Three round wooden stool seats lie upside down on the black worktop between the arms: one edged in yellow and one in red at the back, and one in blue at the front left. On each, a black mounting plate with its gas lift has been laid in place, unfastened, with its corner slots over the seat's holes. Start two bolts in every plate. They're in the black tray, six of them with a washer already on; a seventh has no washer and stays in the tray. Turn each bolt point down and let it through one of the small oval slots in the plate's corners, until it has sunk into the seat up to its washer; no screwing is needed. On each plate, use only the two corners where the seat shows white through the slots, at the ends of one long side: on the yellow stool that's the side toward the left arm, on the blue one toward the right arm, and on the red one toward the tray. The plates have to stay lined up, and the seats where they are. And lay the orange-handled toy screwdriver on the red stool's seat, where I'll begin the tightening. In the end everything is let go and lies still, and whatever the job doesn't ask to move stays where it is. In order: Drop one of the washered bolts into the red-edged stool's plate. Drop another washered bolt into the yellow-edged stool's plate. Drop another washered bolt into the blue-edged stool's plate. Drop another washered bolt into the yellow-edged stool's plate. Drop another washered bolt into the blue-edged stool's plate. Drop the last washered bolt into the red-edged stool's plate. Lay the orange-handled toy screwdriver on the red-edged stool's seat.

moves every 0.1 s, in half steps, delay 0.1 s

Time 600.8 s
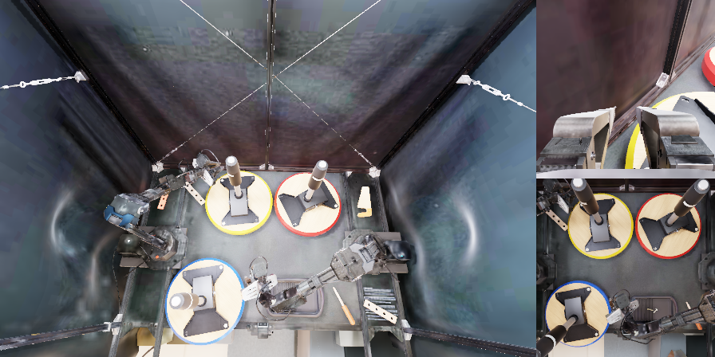C564 R485789274451573548414468461019 L447776402569541560434500575019

R570492473467530497500
R570496473465530496500
R572496474465530496500
R570498473465528496500
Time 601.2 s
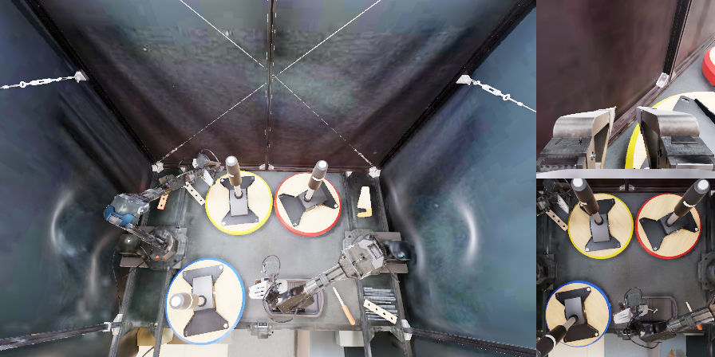C564 R496789271462583540408465485019 L447776402569541560434500575019

R571502471467528497500
R572502469465528496500
R573504472466528494500
R570506473466528494500
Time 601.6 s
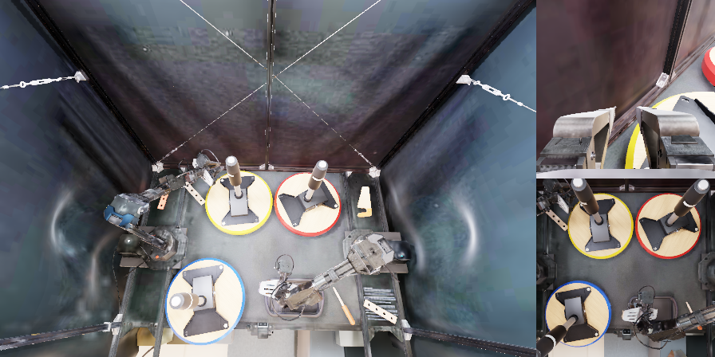C564 R508789267471591528406467510019 L447776402569541560434500575019

R570508473466530494500
R571510476466530494500
R571512476465530496500
R570516478466530494500
